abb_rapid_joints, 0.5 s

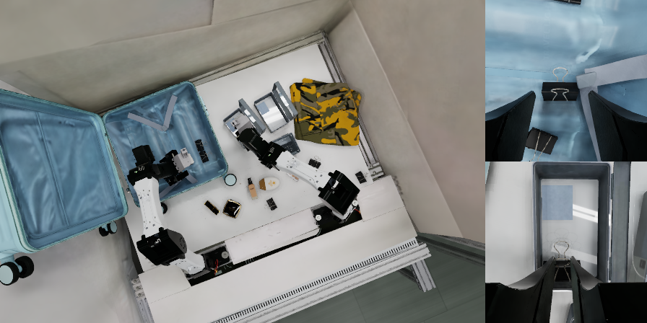R joints 33 117 82 -10 12 10, 451 -50 62, 69 19 -70, 30 -95 4, 19. L joints 2 123 101 -65 29 84, 422 271 64, 5 -49 -87, -99 -12 0, 65. Camera 278 28 1061, 7 -3 -100, -36 -93 0
T_ROB_R: MoveAbsJ [33.3,117.4,81.9,-10.1,12.3,9.8], vmax, fine, tool0;
T_ROB_R: g_MoveTo 19.3;
T_ROB_L: MoveAbsJ [1.9,123.1,100.9,-65.4,29.2,84.4], vmax, fine, tool0;
T_ROB_L: g_MoveTo 65.3;

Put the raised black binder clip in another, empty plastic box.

T_ROB_R: MoveAbsJ [33.5,117.0,76.5,-3.6,13.1,9.2], vmax, fine, tool0;
T_ROB_R: g_MoveTo 4.7;
T_ROB_L: MoveAbsJ [1.3,123.3,98.1,-61.4,29.3,84.1], vmax, fine, tool0;
T_ROB_L: g_MoveTo 65.6;
